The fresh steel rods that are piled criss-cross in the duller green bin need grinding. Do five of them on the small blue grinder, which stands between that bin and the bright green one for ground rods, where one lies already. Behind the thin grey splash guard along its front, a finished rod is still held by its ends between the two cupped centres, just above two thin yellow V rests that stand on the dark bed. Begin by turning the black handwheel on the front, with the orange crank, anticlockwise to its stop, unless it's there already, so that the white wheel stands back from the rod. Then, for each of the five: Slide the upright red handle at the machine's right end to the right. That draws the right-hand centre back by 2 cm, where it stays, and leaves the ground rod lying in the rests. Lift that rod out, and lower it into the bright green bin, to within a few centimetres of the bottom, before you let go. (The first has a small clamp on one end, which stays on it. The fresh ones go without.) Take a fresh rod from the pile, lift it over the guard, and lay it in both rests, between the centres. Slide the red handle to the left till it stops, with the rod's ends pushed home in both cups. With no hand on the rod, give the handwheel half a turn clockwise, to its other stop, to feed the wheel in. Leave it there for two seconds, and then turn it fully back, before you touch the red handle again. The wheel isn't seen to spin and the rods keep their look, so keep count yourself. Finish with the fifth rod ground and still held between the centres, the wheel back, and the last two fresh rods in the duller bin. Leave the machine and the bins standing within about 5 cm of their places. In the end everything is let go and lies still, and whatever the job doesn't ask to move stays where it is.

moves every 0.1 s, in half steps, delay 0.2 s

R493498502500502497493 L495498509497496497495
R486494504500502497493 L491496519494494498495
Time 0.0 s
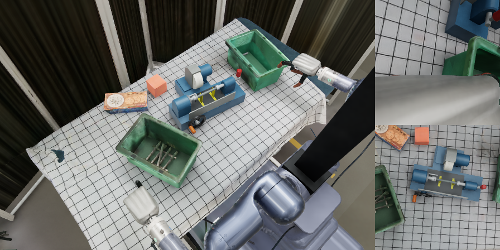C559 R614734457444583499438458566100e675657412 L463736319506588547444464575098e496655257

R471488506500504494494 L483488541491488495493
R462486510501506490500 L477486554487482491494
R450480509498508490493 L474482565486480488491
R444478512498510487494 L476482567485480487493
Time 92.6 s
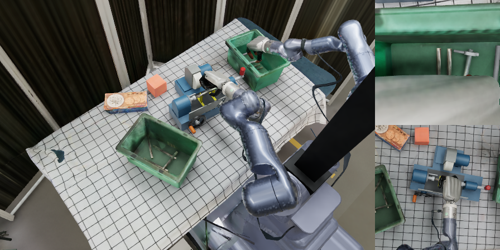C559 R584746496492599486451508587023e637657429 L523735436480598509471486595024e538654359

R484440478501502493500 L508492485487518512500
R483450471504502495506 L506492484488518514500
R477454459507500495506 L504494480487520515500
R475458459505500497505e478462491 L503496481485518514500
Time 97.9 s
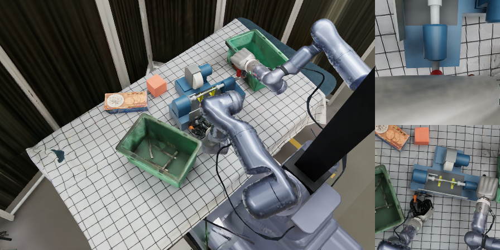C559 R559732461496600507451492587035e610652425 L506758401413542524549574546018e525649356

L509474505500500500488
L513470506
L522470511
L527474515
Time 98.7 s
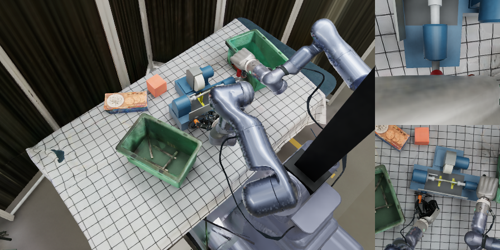C559 R559732461496600507451492587035e610652425 L513749405412542523548575546018e532641357

L537518519
L528522514
L516516509
L510516506
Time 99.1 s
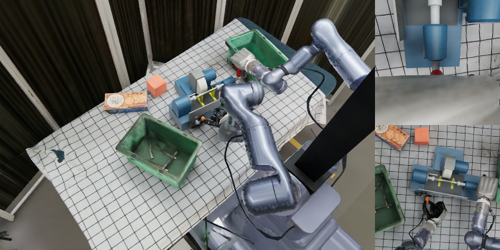C559 R559732461496600507451492587035e610652425 L520752409413542524549574546018e538643359

L509518505
L507518504
L506514502
L504512501
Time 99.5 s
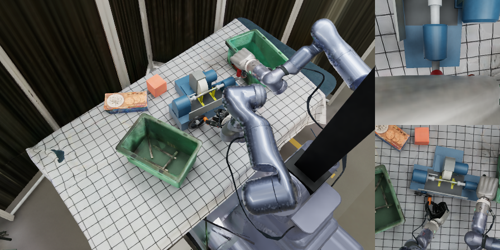C559 R559732461496600507451492587035e610652425 L522755410413542524549574546018e540646359

L502514501
L502514501
L503514500
L502510501
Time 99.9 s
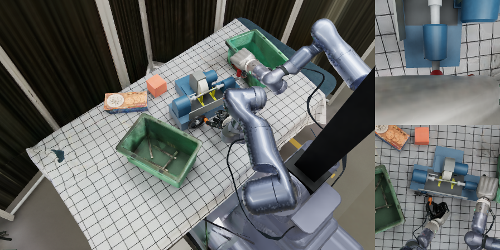C559 R559732461496600507451492587036e610652425 L523757410413542524549574546018e541649359

L500504500
hold
hold
hold
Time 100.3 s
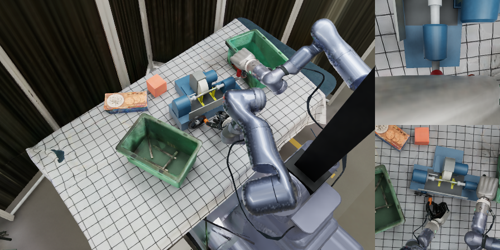C559 R559732461496600507451492587036e610652425 L523759410413542524549574546018e541650359

hold
hold
hold
hold
hold
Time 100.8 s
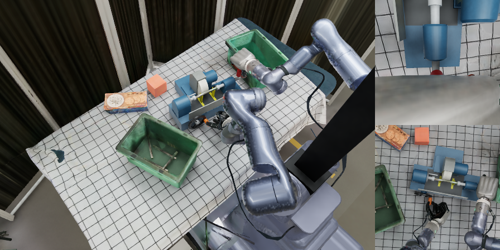C559 R559732461496600507451492587036e610652425 L523759410413542524549574546018e541650359

hold
hold
hold
hold
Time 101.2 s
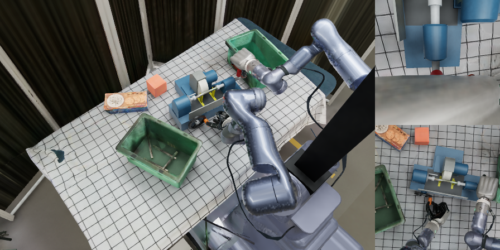C559 R559732461496600507451492587036e610652425 L523759410413542524549574546018e541650359

hold
hold
hold
hold
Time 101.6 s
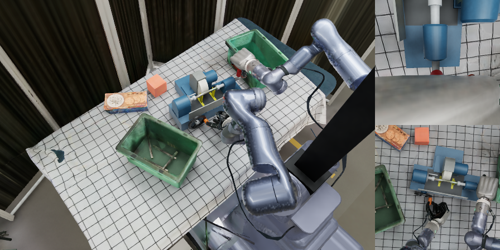C559 R559732461496600507451492587036e610652425 L523759410413542524549574546018e541650359

hold
hold
hold
hold
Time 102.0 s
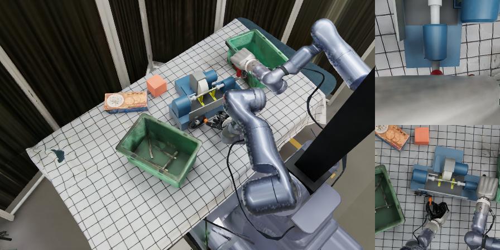C559 R559732461496600507451492587036e610652425 L523759410413542524549574546018e541650359

hold
L500490500
L498476499
L493470496
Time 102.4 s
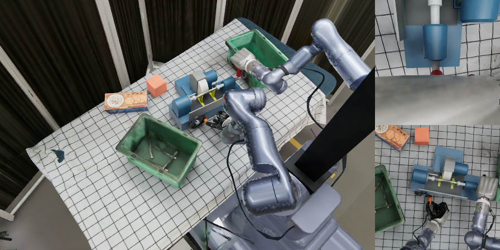C559 R559732461496600507451492587036e610652425 L523758410413542524549574546018e540649359

L488470492
L481472488
L475474486
L468482482
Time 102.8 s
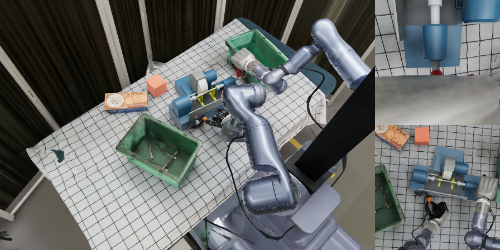C559 R559732461496600507451492587036e610652425 L521753409413542524549574546018e539644359

L465488480
L462498477
L459506477
L463518478
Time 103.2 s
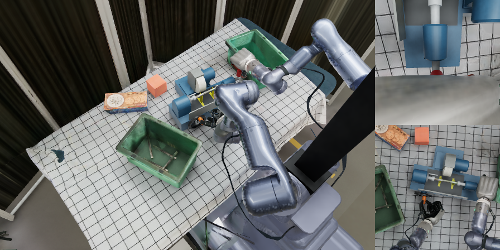C559 R559732461496600507451492587036e610652425 L514749406413542525549574546018e532641357

L468524482
L484518491
L491516495
L491518495
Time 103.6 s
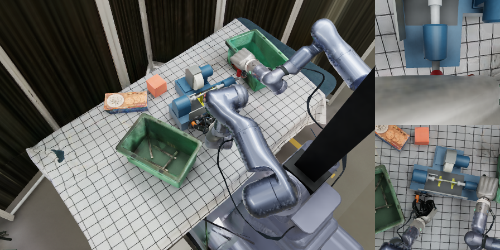C559 R559732461496600507451492587036e610652425 L508753402413542524549574546018e527644356

L493518496
L497514497
L498512499
L498512499
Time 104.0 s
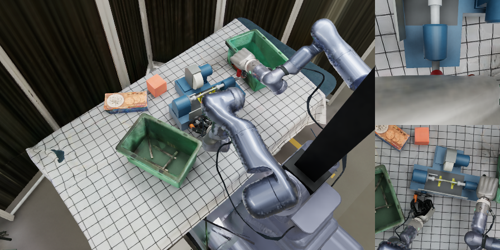C559 R559732461496600507451492587036e610652425 L506756401413542524548574546018e525647356

L498514499
L500514500
L500510500
L500504500
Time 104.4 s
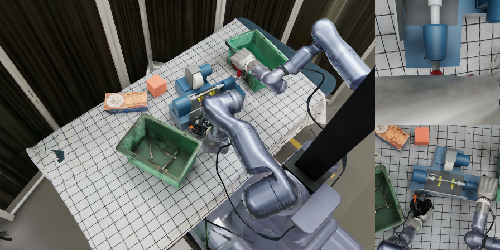C559 R559732461496600507451492587036e610652425 L506758401413542524548574546018e525649356

hold
hold
hold
R500500500500500500485 L500502500500498500528
R500500500500500500485 L500502500500498500528
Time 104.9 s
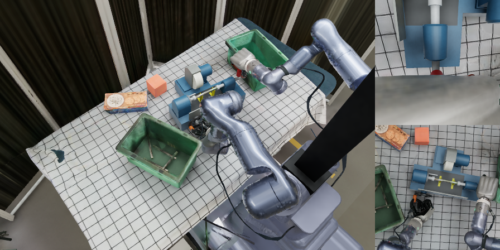C559 R559732461496600507451492587036e610652425 L506759401413542524549574546018e525650356

R502500501500500500486 L502500501498500499515
R502500501500500500492 L503500503500500500505
R502502501500500500491 L513490498501496498496
R503500500500500500492 L526482491503494497500
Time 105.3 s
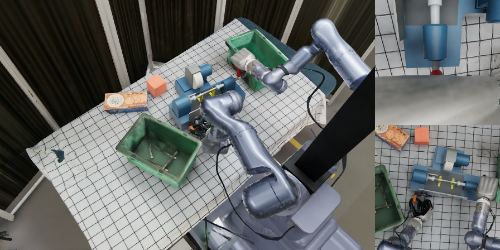C559 R559732461496600507451492587022e611652425 L506759401412542523548575546033e526649356

R513500506500500500492 L526470491507484492500
R523502513 L519464490509474489500
R529500515 L512462492511470488500
R529500515 L508466491512468486500
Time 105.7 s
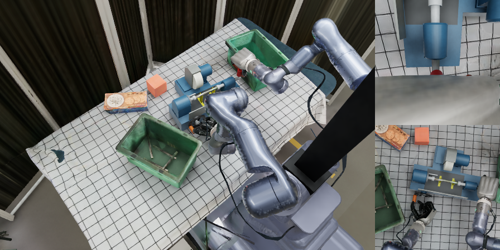C559 R561732462495600506451492587022e612651426 L510753399412545515546570555033e529647357

R519502512 L504466493513466488500
R510502506 L504466493513466488500
R507500504501502498526 L501468493512466486500
R506500502501502498526 L499468492512466486500
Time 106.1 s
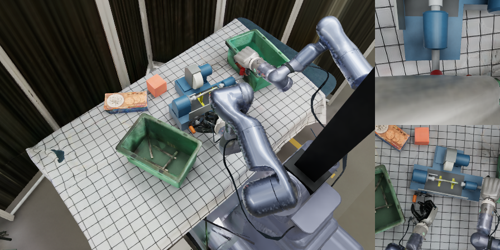C559 R563732463495600506450492586022e615650427 L511746397415553498536561571033e531642357

R504494501501502498506 L499468492512466486500
R500488500 L499470489512468486500
R491476495 L495470488512468486500
R484468491502498501500 L493470486509466487500
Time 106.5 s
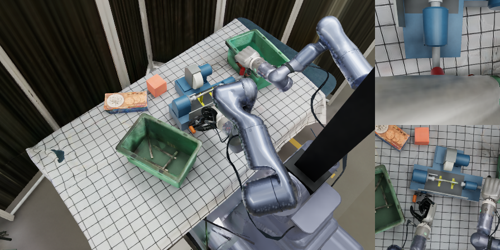C559 R564731464496600507451492587034e614650426 L510740395423562483523551583033e532637356

R465476480503498505500 L491472486509466487495
R453490472502500507500 L489474485510466485495
R442502463501500508500 L485476481508466485500
R441504464501500508500 L483474480508466485500
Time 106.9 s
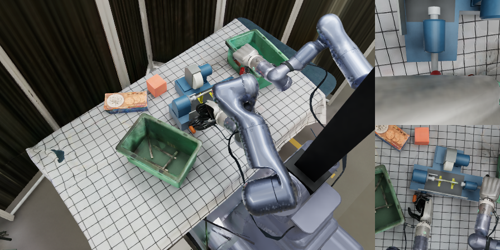C559 R558727460493599508451490586034e611649425 L508734392436571470505543590031e531632355

R441508464502498507496 L482478479509466484500
R440510466502500510500 L480480477507468483500
R440512466502500510500 L477482475506466484500
R438510467503498508500 L476484476506466484500
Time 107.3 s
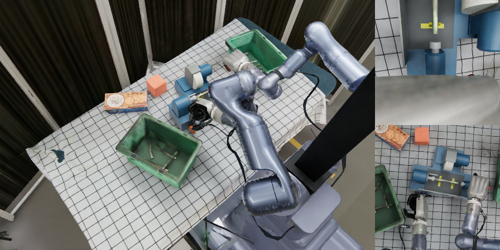C559 R548728454488599509451487586034e602653421 L504730388450578462489538592031e528626352

R438512467503498508500 L476488476507466483500
R438512467502498510500 L474490478507466483500
R440518468502498510495 L474494478506466484496
R441524470502498510495 L476496479509466484500
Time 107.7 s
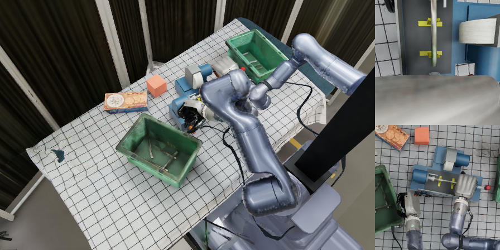C559 R534731446481598510452482586034e592660415 L497727382473585455469537588031e522621346

R447534472502498510500 L477500477507466483500
R455540476502496510500 L476504476507466483500
R471542485 L474508478507466483500
R484538491 L474510478506466484500
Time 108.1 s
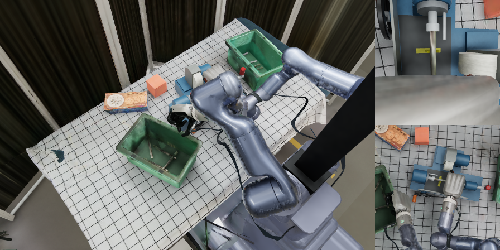C559 R524737441474596511453477585029e586667408 L492726377494589456452537580026e516618341

R493528496 L474514478507466483500
R495520496 L474518478507466483500e461508474
R497508500 L474518478506468484500
L480516483506472484500
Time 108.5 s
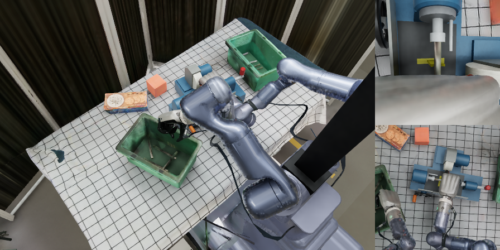C559 R522743440473596511452477585029e584672404 L487729373513591460440539570026e511618338

L486512488505480488500
L488510492505484491495
L490510494504484493495
L491508492504486493500
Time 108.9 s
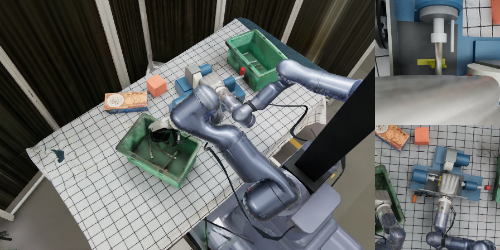C559 R522744440473596511452477585029e584673404 L483732369528590466432543559025e506620334

L492508493502490494500
L492506493502490494500
L493506496502490494500
L492506493502490494500
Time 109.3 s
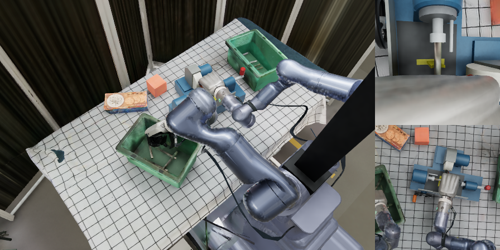C559 R522744440473596512452476584029e584673404 L481734367535589471429545553021e503621332

L495504496503492497500
hold
hold
hold
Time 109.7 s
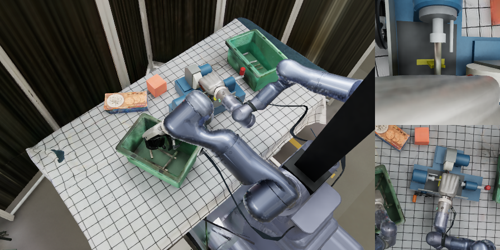C559 R522744440473596512452476584029e584673404 L480735366538589474427546550021e502622331

hold
L499512502
L499524502
L501550498
L501566498
L503550497
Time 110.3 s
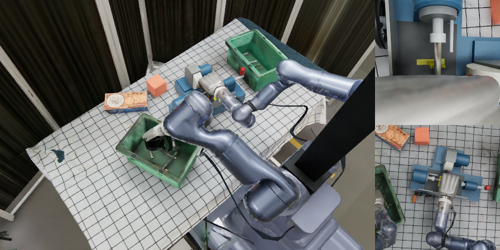C559 R522744440473596512452476584029e584673404 L479740367538589476426546550021e501626333

L498548499
L497562503
L501566498
L501566498
